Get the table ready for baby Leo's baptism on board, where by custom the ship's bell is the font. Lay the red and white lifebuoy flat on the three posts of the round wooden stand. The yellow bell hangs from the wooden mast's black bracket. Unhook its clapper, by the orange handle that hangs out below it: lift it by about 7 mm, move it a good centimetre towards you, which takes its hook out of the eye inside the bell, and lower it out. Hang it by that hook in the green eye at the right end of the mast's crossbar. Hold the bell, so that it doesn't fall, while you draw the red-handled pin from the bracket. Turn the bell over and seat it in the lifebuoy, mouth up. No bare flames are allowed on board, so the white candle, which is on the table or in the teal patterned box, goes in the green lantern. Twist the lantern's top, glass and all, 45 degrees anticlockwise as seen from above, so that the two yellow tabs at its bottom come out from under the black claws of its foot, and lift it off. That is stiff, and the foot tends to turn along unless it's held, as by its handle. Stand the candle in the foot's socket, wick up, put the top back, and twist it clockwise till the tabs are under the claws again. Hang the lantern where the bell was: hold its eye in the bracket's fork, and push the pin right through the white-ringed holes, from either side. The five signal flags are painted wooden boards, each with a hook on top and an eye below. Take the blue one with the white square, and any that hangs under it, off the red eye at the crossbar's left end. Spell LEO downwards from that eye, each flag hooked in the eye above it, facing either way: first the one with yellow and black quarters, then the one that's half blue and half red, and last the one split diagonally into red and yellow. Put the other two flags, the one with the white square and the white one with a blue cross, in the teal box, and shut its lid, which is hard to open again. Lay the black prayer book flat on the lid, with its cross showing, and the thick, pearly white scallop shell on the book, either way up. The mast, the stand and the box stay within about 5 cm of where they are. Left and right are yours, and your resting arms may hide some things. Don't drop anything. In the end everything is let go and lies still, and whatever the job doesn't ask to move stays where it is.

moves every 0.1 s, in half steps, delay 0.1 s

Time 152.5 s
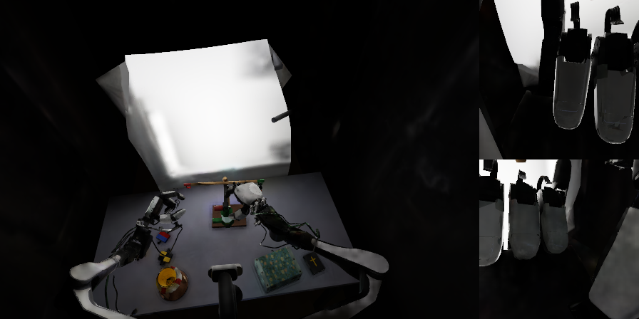C549 R490719380409540493520530407064 L442718380594467510486491599039

R429500473511476495505 L428456490503486519500
R427510474510476493505 L427454491505486518500
R426518472507476493505 L427454491504484521500
R423522472507476493505 L428454490504484524500
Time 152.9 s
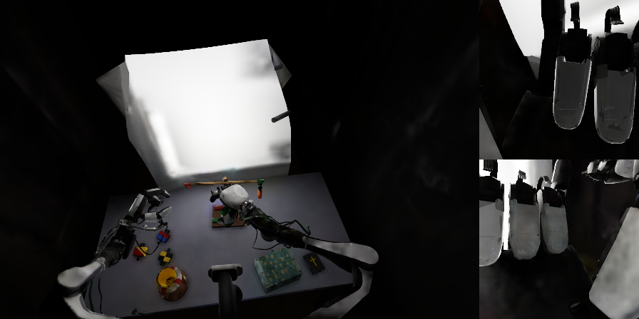C549 R476717374412545481537537415065 L428710378596479518479485597039

R423524472506476494500 L432452488504486524500
R425530471504476492505 L441458491503488519500
R426536472503478491505 L452464493504490517500
R426536472503478491500 L460470493503490515500
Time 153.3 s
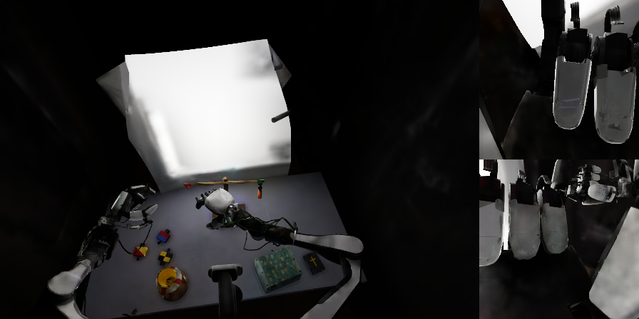C549 R463722370418549471550538423065 L417702376596491525473479594039

R427538474503478491505 L475482495501494509500
R428542476503476491505 L489490498
R430546477503478491500
R432550481502478489500
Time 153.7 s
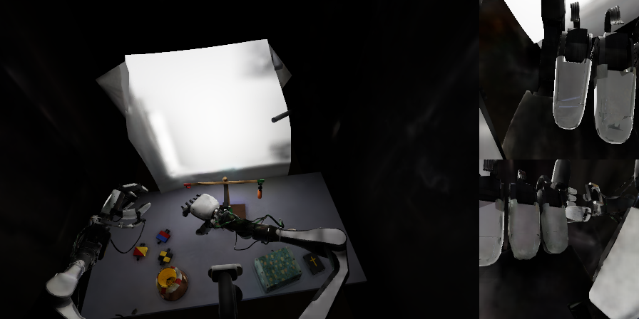C549 R451729366426555462563537432066 L412698376596496529471477593039

R433552482501478487500
R434552484503478486500
R438556486503478483500
R439560488503476483500
